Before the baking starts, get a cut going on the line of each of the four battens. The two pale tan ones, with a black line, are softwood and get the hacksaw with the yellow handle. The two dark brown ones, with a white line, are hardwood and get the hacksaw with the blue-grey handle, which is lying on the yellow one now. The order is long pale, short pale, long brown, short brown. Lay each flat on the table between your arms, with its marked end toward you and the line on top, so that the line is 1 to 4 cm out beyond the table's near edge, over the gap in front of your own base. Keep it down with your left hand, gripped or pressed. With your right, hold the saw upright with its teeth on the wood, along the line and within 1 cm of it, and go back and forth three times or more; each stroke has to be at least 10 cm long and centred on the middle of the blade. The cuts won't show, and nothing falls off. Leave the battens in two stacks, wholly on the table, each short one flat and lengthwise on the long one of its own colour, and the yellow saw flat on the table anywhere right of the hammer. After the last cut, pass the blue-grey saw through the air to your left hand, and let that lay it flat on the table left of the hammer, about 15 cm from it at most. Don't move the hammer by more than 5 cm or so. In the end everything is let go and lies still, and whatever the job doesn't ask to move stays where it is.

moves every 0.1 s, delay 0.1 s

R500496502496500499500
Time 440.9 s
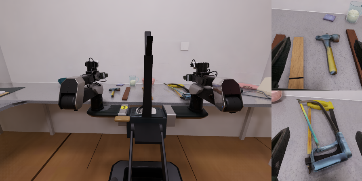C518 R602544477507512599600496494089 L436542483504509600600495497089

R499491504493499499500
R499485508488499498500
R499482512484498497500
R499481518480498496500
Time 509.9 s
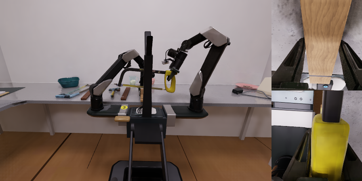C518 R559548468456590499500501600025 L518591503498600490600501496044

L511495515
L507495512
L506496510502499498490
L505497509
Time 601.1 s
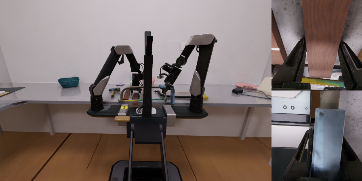C518 R551573468455589501502500600025 L501593490500600492600500498041

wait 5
R489500500
R478501500
R465501501
R458501502
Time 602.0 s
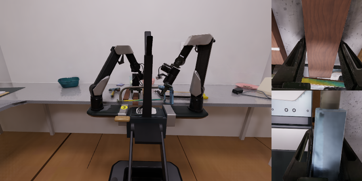C518 R548574467457590500503501600025 L501593490500600492600500498041

R456501502
R455502501
R455502501
R456502501
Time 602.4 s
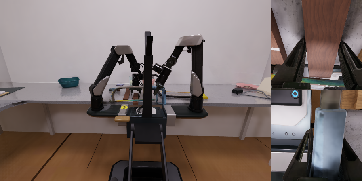C518 R533575468457590501503501600025 L501593490500600492600500498041

R460502501
R464502501
R489501500
R512500499
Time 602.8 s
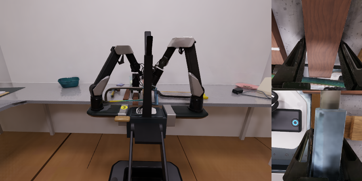C518 R520576468456590500502500600025 L501593490500600492600500498041

R530498499
R537496500
R539495501
R538494502
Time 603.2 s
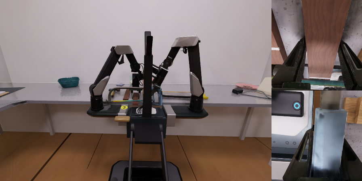C518 R531576467457590499501501600025 L501593490500600492600500499041

R537493503501502503490
R536493503501502503490
R533493503501502503490
R529494503501502502490
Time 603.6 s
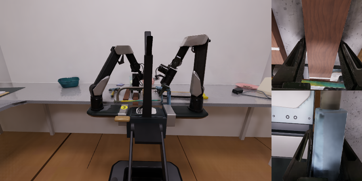C518 R546576466457590498500502600025 L501593490500600492600500499041

R504495504502502502490
R482496505502502502490
R464498505502500502490
R456499503501499502490
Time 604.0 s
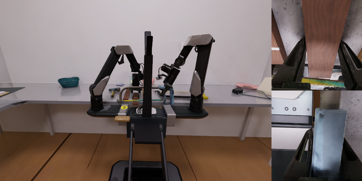C518 R548575467457590500504501600025 L501593490500600492600500499041

R455500502501498502490
R455501501501498502490
R456501501
R455501501
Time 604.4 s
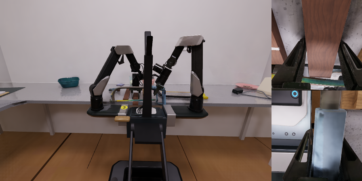C518 R531575468456590501503501600025 L501593490500600492600500499041

R459501501
R464502500
R489501500
R512500499
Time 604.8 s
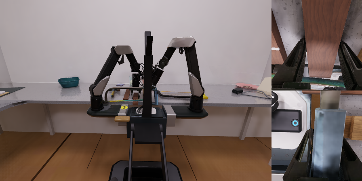C518 R521576468456590501503500600025 L501593490500600492600500498041

R530498499
R537496500
R538495502
R538494502
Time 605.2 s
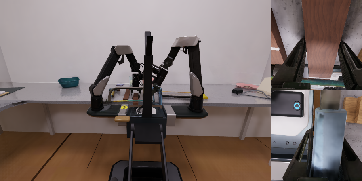C518 R531576467457590499501501600025 L501593490500600492600500499041

R537493502
R537493502
R532494503
R529494504
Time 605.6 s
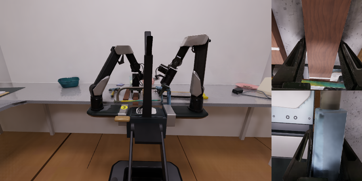C518 R546576466457590499501502600025 L501593490500600492600500499041

R504495504
R482496505
R464498505
R457499504
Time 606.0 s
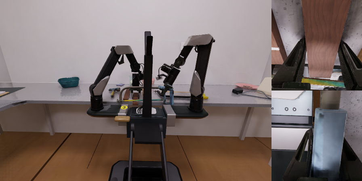C518 R546575467456590501504501600025 L501593490500600492600500499041

R455500502
R455501501
R455501501
R456502500
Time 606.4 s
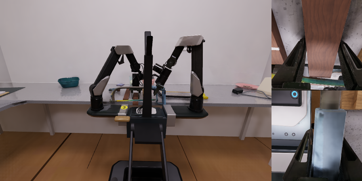C518 R533575468456590501503501600025 L501593490500600492600500499041

R460501500
R464502500
R489501500
R512500500
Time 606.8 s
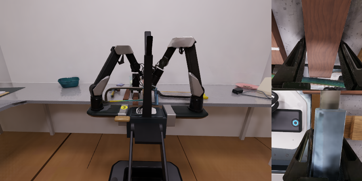C518 R520576468455589501503500600025 L501593490500600492600500498041

R530498499
R537496500
R538495501
R538494502
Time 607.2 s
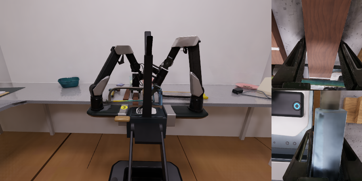C518 R531576467457590499501501600025 L501593490500600492600500499041

R537493503
R536493503
R532493503
R529494503
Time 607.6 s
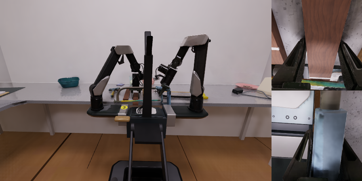C518 R546576466457590499501502600025 L501593490500600492600500499041

R505495504
R482497505
R464498505
R456499503501498502490
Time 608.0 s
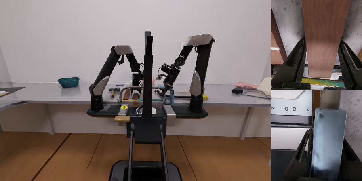C518 R547575467457590501504501600025 L501593490500600492600500499041

R455500502
R455501501
R456501501
R456501501
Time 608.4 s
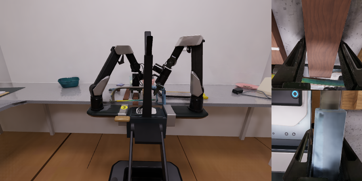C518 R533575468456590500503501600025 L501593490500600492600500499041

R460501501
R464502501
R489501500
R511500499
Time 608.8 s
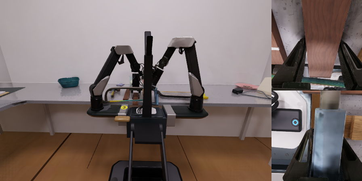C518 R521576468456590500502501600025 L501593490500600492600500498041

R529498499
R537496500
R539495501
R536494502
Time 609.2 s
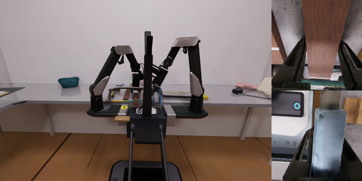C518 R531576467457590499501502600025 L501593490500600492600500499041

R531493503501502502490
R525494503501502503490
R519494503501501503490
R514495503
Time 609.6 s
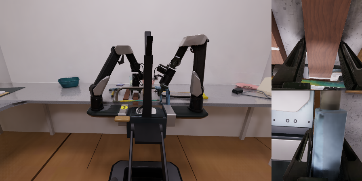C518 R545576466457590498501502600025 L501593490500600492600500499041

R511495504
R509496503
R507496503
R506496502
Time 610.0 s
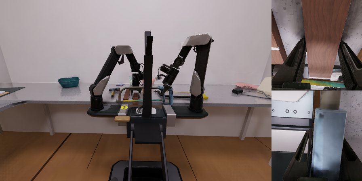C518 R549575467456590499501502600025 L501593490500600492600500499041

R506497502
R506497502
R505497502
R502497503
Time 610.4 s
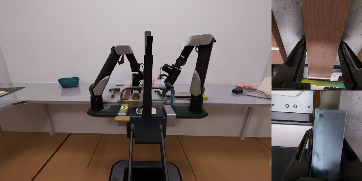C518 R552575467456590499501502600025 L501593490500600492600500499041

R499498503
R498498502
R498498502
R498498502
R498498502
R498498502
R498498502
R497494502501500503490
R497489502501500505490
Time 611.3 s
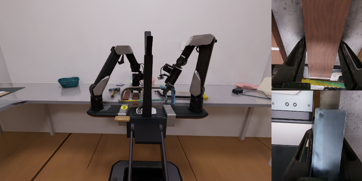C518 R552574467455589499502502600025 L501593490500600492600500499041

R496480502501500510490
R496473501501501513490
R495469502502501516490 L500495501
R493468503503500518490 L500490501
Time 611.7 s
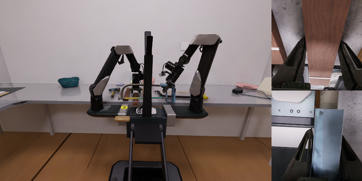C518 R551568466445584498502503600025 L501593490500600492600500499041

R494475504502500515490 L495483506
R496483504502501511490 L492478512
R498491503502501505490 L487479522
R498495501 L483483528
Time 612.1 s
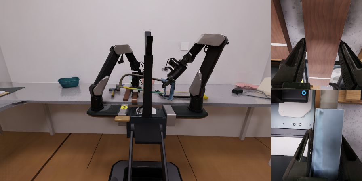C518 R550561467432574500502502600025 L499589493499600491600501497041

R498496501 L479489531501499499490
R498497501 L477492532
R498497501 L478493532
R497497500 L479495529
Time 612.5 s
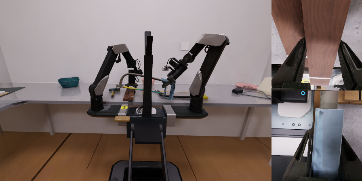C518 R550561467432574501502501600025 L491587504499600491600501497041

R498497500 L485496521
R498497501 L487497516
R498498501 L489498513
L490498513
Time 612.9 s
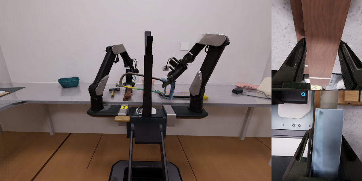C518 R550560467432573501502501600025 L486587511500600492600500497041

L491498511
L494497507
L495498505
L495500505
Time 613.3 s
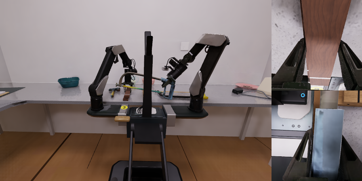C518 R550560467431573501502501600025 L484587514500600492600500498041

L495501506
L496500506
L497500504
L498501502
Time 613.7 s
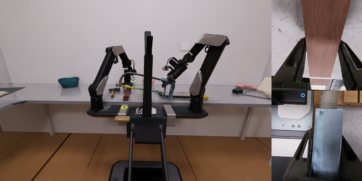C518 R550560467431573501502501600025 L483589516499600492600500498041

L498500501501501500522
L499499501501501500522
L499499501500501500518
L498498500
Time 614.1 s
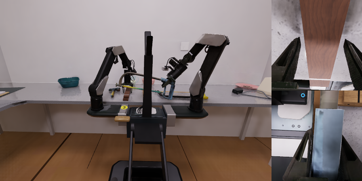C518 R550560467431573501502501600025 L483589516500600492600500497060

L498497500
L498497500
L498497500
L499498500
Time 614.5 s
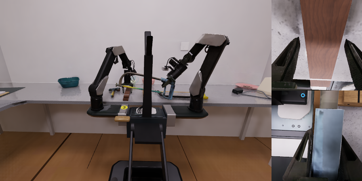C518 R550560467431573501502501600025 L482590516499600492600500497061

hold
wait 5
R494500502498500500490 L500495500
R488500504496501500490 L500490501
R478501507493501499490 L500480501501499499500
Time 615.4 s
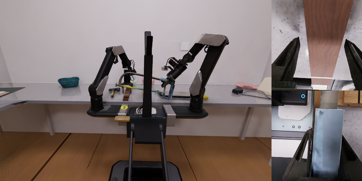C518 R548560468431573500503502600025 L482588515499600491600501497061

R472502509492501497490 L500472501502498498500
R467504511490501496490 L500465501502494497505
R465504511489501497490 L500462502503491495505
R465505510489501496490 L498462502503489494500
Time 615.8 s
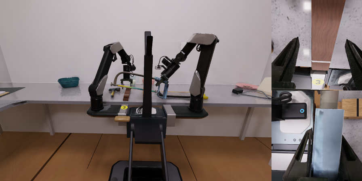C518 R535559472432573493506515599025 L481576515503600493600498503066

R466506510489501496490 L496462501504487493500
R465506510489500496490 L496462501504486492500
R465506511489501496490 L496461500504486492500
R465505511489501496490 L496461501504486493500
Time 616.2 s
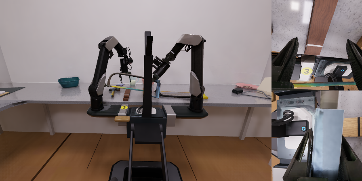C518 R523560476434574485509527596025 L480563515512599498598489519066

R466505511489501497490 L496462500504486493500
R466504512487502498490 L496462500504486492500
R467503515486503499490 L496461500504487492500
R469502518484504500490 L496463500504486492500
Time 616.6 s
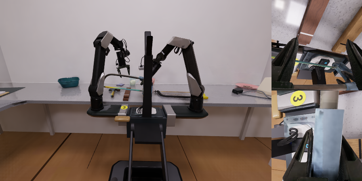C518 R510560481435572475512542590025 L478549515521598505590479537066

R471501521482505501490 L496466499505485492500
R472501524482506502490 L496474495505485492500
R472501525482507503490 L496479491504484491500
R473501523482506503490 L495487488504484491500
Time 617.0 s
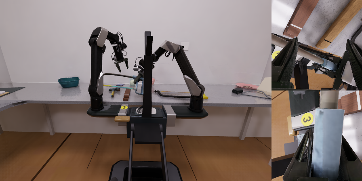C518 R497558488430562463516563576025 L477537514529594516578467554066

R477501521484505502490 L495493487504486492500
R484502515488504501490 L496496489503490495500
R488501512490503501490 L498497491502492496500
R489498510491502501490 L499498493502493496500
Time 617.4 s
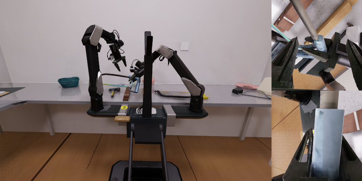C518 R488559495426552457519577560025 L475534510534590526563458565066

R489497510493502502490 L499499494502494496500
R492497509494502502490 L499498495501495497500
R495498507495502501490 L499499496501496498500
R495497506496502501490 L500499497501496498500
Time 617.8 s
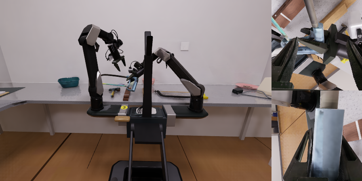C518 R484559498424546455519583552025 L474533508535588531555454569066

R495496505496501501490 L500499496501497498500
R495495505497501502490 L500499497501497499500
R496495505496501501490 L500499497501497499500
R498496504 L501500498
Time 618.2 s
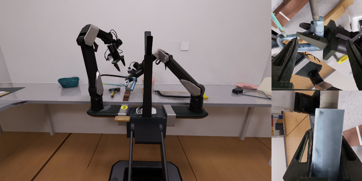C518 R481558500422543454519586547025 L474533507535587534551452571066

R500496502
R502496501
R502495500
R502495500
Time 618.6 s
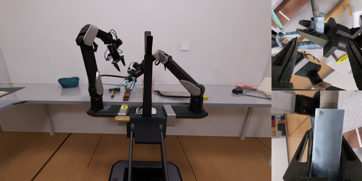C518 R480559501422542453520587546025 L474533506535587534550451572066

R502494500
R502495500
R501495501
R501496500
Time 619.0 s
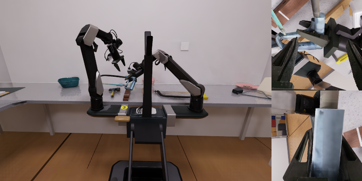C518 R481558501422542453520587545025 L474533506535587535550451572066

hold
hold
hold
hold
